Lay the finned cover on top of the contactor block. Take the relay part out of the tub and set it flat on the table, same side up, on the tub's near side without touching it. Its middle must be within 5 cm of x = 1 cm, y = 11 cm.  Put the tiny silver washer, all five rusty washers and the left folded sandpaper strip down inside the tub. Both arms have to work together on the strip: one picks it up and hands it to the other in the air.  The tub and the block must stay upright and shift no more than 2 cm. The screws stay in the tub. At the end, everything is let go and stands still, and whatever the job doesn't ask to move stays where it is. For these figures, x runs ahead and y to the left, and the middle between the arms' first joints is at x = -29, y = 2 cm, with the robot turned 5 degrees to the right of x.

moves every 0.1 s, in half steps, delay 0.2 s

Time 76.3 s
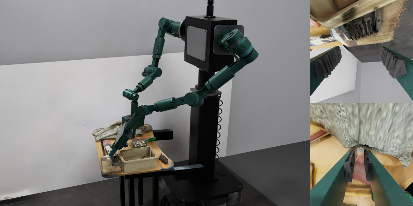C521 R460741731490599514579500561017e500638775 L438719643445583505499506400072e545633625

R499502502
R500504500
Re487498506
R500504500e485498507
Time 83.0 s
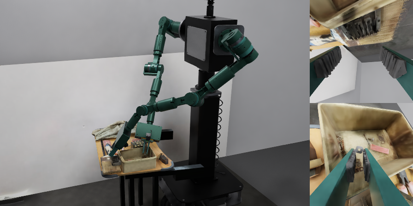C521 R484731660485576436403477496013e505629762 L438719643445583505499506400072e545633625

R500488500 L509528510489496496500
R501484503 L504516508494498498500
R493470508502496505500e423472512 L504516508494500498500
R495434524502496507500e384494564 L503520503
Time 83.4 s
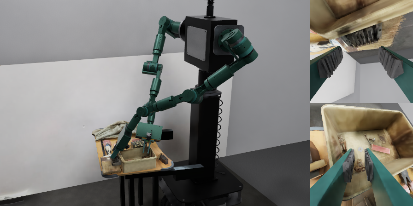C521 R485730660486575436402479497019e502627762 L440724645447585500501501400066e543630631

R494400540502498507500e364502595 L497518501
R480396595509504505500e353504625 L501512503
R467402633512510502500e358498635 L497498507
R461432656514514497500e385492632
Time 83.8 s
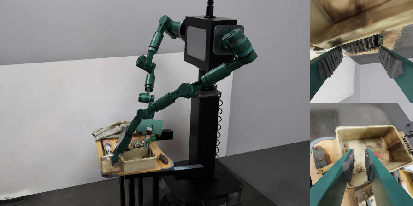C521 R487719660489576436402481495019e488625770 L440727645448585498501499400066e539625638

R463462646515512493500e418488612
R468476631514510490500 Le503508491
R473476622512510490500 Le506510489
R473476618514510490500
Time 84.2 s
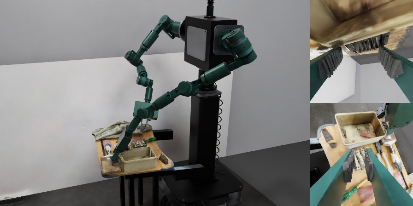C521 R480706689486582444401484501019e466624794 L440727646447585499500499400066e539624640

R473476614512510492500
R481484580508506495500e479488567
R489492553506504496500e494498545
R497496525
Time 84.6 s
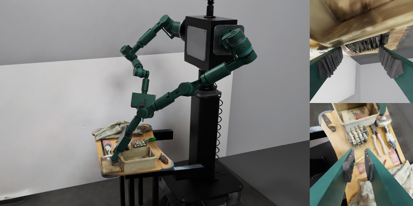C521 R475701712488587452401490507019e457619810 L440727646448585499500499400066e539624639

R499500508
hold
hold
hold
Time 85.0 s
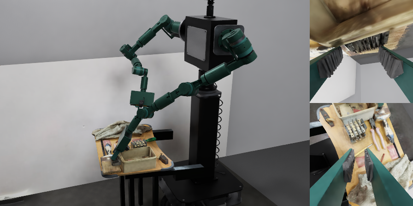C521 R475700717489588454401492508019e456618815 L440727646447585499500498400066e539624639

L501502498
L501506498
L499510502
L499512502
L498510495499494502500
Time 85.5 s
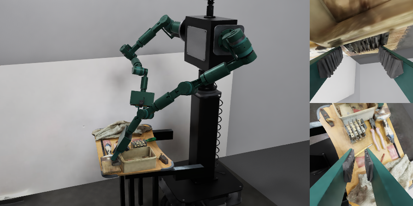C521 R475700717489588454401492508019e456618815 L440727645447585499501499400066e538623640

L499506487500488504500
L502504490499492502500
L503502493500492504500
L502500488499490508500e538542491
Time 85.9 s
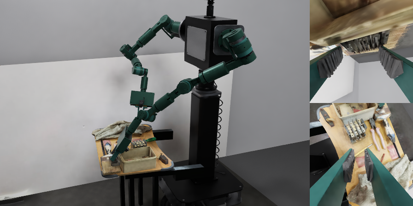C521 R475700717489588454401492508019e456618815 L439728645444583497504499400066e537623639

L509506488499490508500
L505504487498492506500
L503504491499494504500
L502502490499492504500
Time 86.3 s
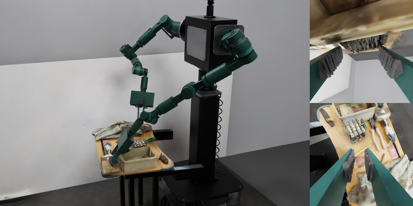C521 R475700717489588454401492508019e456618815 L439728643441580493511500401066e542629638

L503502493499494502500
L503500493499496504500
L503502493500492506500
L503504491497492507500
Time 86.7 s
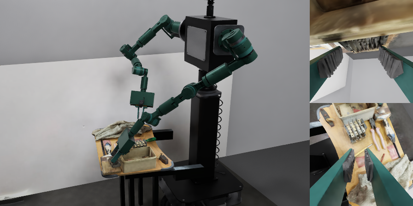C521 R475700717489588454401492508019e456618815 L439728641439578489517500402066e543629638

L501502492496496505500
L501502492499496504500
L501502492499492504500
L502504490499492504500e484482509
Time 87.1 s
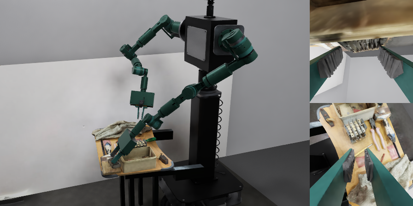C521 R475700717489588454401492508019e456618815 L439728639436575485523500403066e543629638

L498498493497496503500
hold
L502502501
hold
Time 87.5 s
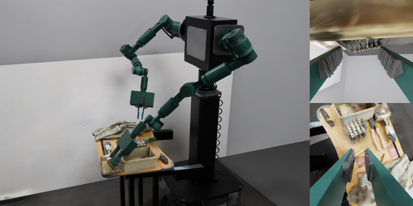C521 R475700717489588454401492508019e456618815 L439728637435573481527499404066e541627639

hold
L500500500
hold
hold
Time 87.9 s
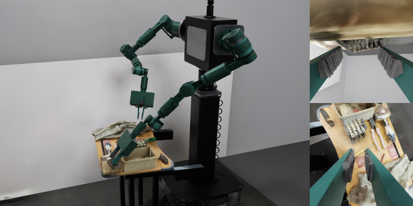C521 R475700717489588454401492508019e456618815 L439728637435573480528499404066e540626639

hold
hold
hold
hold
hold
